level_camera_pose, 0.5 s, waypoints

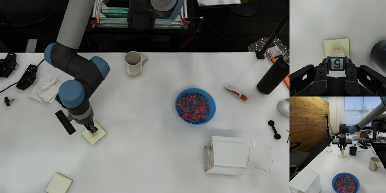R -224 963 359, 0 100 0, -63 0 78, 28. Camera 1060, 0 89 45, 100 0 0
R444741340500600500437500578028

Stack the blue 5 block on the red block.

R444740340500600500437500578052
